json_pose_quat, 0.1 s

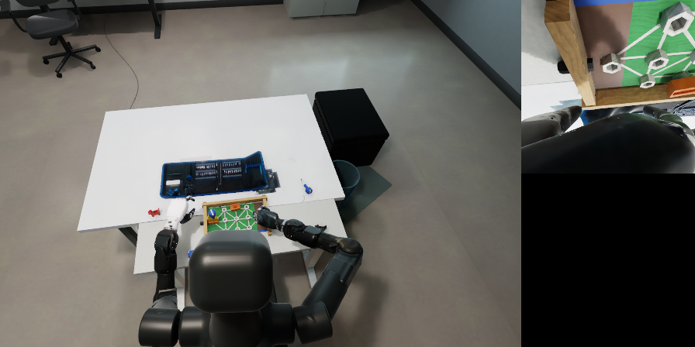R 495 -92 74, 66 13 -74, -9 99 9, 59, tips -34 78 169, -36 154 179, -33 94 115, -52 94 112, -70 99 108. L 501 215 146, 57 -49 -66, 77 4 63, 29, tips 3 90 164, 5 143 177, 14 99 111, 32 102 111, 50 107 111. Camera -87 -48 1237, 57 -3 -82, -3 -100 2
{"right": {"position": [0.495, -0.092, 0.074], "rotation": [0.353, -0.028, 0.933, 0.060], "gripper": 0.059, "thumb": [-0.034, 0.078, 0.169], "index": [-0.036, 0.154, 0.179], "middle": [-0.033, 0.094, 0.115], "ring": [-0.052, 0.094, 0.112], "little": [-0.070, 0.099, 0.108]}, "left": {"position": [0.501, 0.215, 0.146], "rotation": [0.408, 0.689, 0.595, 0.060], "gripper": 0.029, "thumb": [0.003, 0.090, 0.164], "index": [0.005, 0.143, 0.177], "middle": [0.014, 0.099, 0.111], "ring": [0.032, 0.102, 0.111], "little": [0.050, 0.107, 0.111]}}

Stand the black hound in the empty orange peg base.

{"right": {"position": [0.477, -0.159, 0.073], "rotation": [0.347, 0.073, 0.935, 0.006], "gripper": 0.064}, "left": {"gripper": 0.033, "thumb": [0.003, 0.091, 0.164], "index": [0.005, 0.142, 0.177], "little": [0.050, 0.107, 0.110]}}
